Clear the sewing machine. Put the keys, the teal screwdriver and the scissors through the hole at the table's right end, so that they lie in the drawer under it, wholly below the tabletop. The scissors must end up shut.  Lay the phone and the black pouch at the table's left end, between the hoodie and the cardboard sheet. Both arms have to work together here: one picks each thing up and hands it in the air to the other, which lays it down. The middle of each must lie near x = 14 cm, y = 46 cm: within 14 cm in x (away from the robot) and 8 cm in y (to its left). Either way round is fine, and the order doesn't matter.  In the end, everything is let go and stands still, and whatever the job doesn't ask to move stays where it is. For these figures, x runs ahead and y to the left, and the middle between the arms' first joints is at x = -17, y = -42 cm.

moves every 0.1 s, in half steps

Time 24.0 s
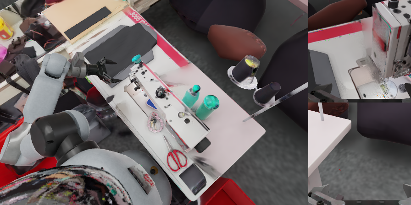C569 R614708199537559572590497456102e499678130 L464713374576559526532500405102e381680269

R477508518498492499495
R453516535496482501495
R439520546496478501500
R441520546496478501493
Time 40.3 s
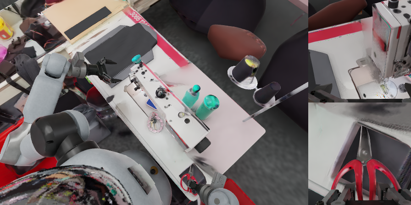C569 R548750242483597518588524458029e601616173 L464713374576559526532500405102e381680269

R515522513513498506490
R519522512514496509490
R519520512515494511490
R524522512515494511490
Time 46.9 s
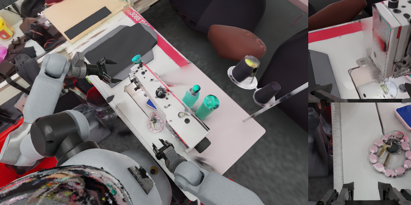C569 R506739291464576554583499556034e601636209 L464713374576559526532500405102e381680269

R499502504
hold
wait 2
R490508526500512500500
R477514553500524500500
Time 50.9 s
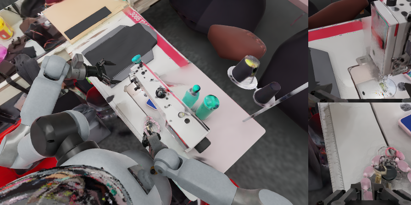C569 R493745305469577556588500548015e591656221 L462713371576559528535500406102e380677264

R509486480503474499490 L474502429499488497500
R513488473502476501490 L488504433498486499500
R521488467499478502490e526436490 L498512432497484501500e506456401
R520488471500484500490e521442494 L504510442497488501500e495446423
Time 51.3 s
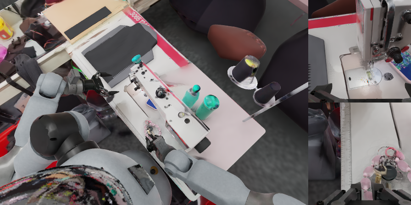C569 R495744299460577550579501561015e596646219 L459716358572560535545499411102e383673244

R527486469500488500490 L521518446496486505500
R531488455497490503490 L537526451496482507500
R537488457497494503490 L548524448494484506500e508466448
R540488454494498504490 L546524454494482506500e495460463
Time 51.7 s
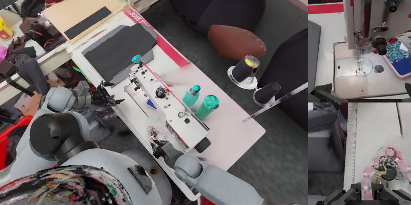C569 R501743290455577545575505566015e600637212 L464721349564565542556499417102e386667233

R544486449494502504490 L547528450494482506500
R551486447494504504490 L551528451494482506500
R530488465 L534516467494490504500e479472502
R531490468497502503490e506482443 L536518467495492503500e486484504
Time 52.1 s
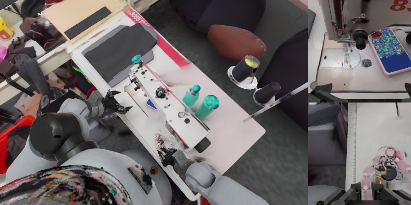C569 R509741280454578542576510564015e603631200 L472727342556569546565499424102e385662229

R537486457496502505490e505478430 L536530467496486507500
R550488449494504504490 L549532457492484506500
R532490466 L538516472495490503500e491504514
R532490466495504503490 L543520484497494501500e472512548
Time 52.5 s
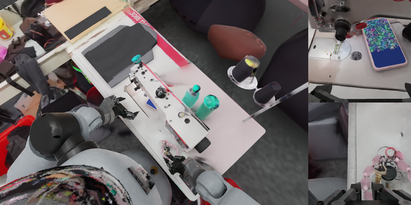C569 R517740271452578540577515563015e603626188 L479732337548573549572499430102e385664232

R537486455491504503490 L552532489497494503500
R546488454491506501490 L559538485496494501500
R539488462490508499490e491478443 L557540493
R533490462487510496490e492482453 L560542502e499554602
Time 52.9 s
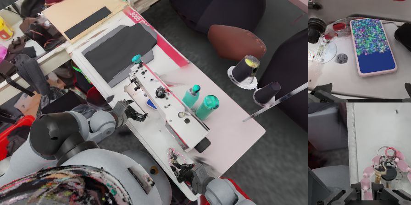C569 R525739261454582535580521557015e602621178 L491738336546573550574499433102e380671248

R529486467487510496490 L560542511e506554605
R532486466480512491490 L534528507
R535488463475516488490 L509512499
R533486469473518485490 L497504497e483490541
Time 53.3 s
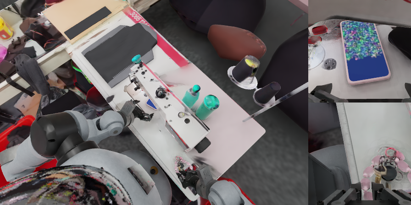C569 R533738252463590524587524543015e601617174 L497742338546573550574499433102e380677260

R531486468473518485490e503454530 L497502497e477486553
R527486473475514486490e504446545 L497502497
R528490471478510484490 L497504495
R521492479483508488490 L497504497e482486549
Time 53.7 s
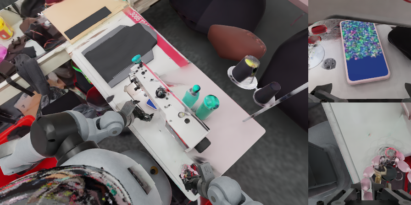C569 R539737245474596510593522529015e602609180 L497742337546573549574499433102e378676266

R509494492493504496490e499460535 Le478482569
R509494497495504496490e499454544
R514496488492504493490
R515496492492504493490 Le485484560
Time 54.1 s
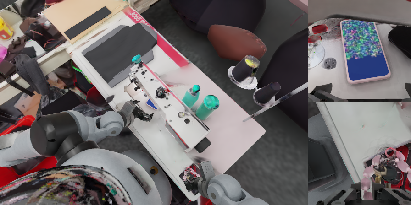C569 R541736243477597505595521523015e601603186 L497743337546574549574499433102e376674272

R509496492493502496490e495460542 Le483480574
R509496497496502494490e492450552
R514496494496502494490
R510496495495502496490 Le491482560
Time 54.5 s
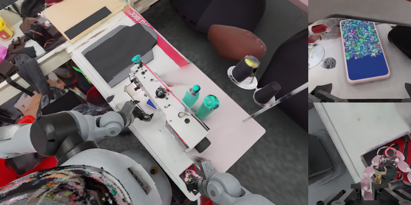C569 R542736241480598501596520520015e600597193 L497742337546574549574499433102e374672279

R508498494495504496490e487460546 Le490478572
R508498501e484452558
R509498499
Le497492528
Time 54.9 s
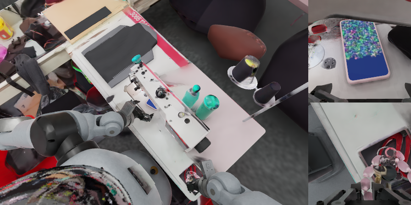C569 R543736240481598499597519518015e598591200 L497743337546574549574499433102e373670286

Le497492528
R499498504
R499498504
hold
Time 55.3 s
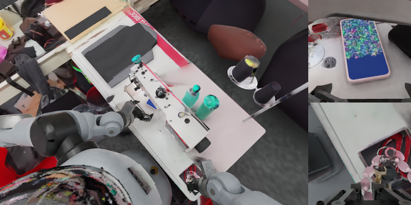C569 R543736240481598499597519518015e598591200 L497743337546574549574499433102e373669288

hold
hold
hold
hold
R503516503499502504490
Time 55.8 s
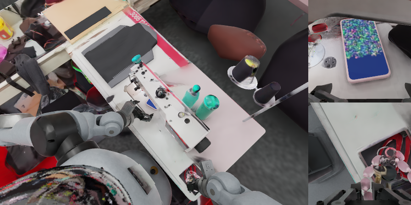C569 R543736241481598499596519518015e598591200 L496743337546574549574499433102e373669289

R506530508499506508490
R512540510501510509490e500512532
R513542506501512509490e499508535
R515542500499512510490
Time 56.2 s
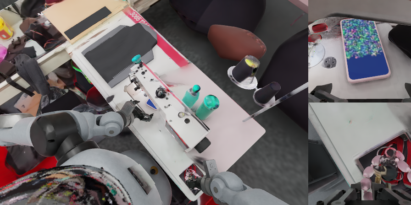C569 R544743243474596502596526513015e599595204 L496743337546574549574499433102e373669289

R515542505500512513490
R516540509506514514490
R518540510510516516490e512538476
R517538505515516518490e511540457
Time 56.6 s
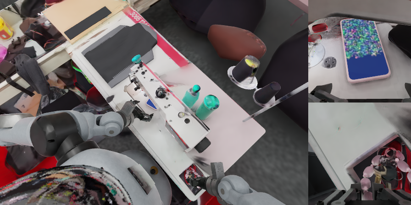C569 R545750246463592511593536506015e601602200 L496743337546574549574499433102e373669289

R520534504522516517490
R515528499527516513490
R512526495531512508490
R504524493532510504490
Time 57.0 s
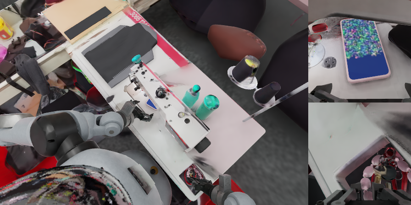C569 R548754248458584534590542508015e603610187 L496743337546574549574499433102e373669289

R507524492534510500490
R504516489519506500514
R502510486502504501513
R503502499500500500512
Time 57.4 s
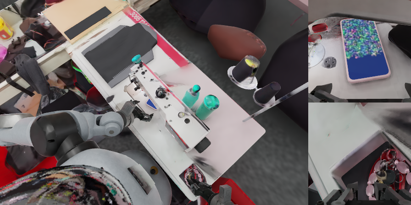C569 R548757247459580544591541510025e602615180 L496743337546574549574499433102e373669289

hold
hold
hold
hold
R504480493
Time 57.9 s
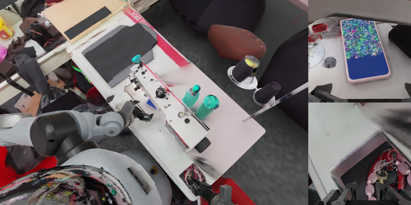C569 R548756246459580544591541510027e602614179 L496743337546574549574499433102e373669289

R506458487
R504440487
R500434487e478452436
R497420489e467448425
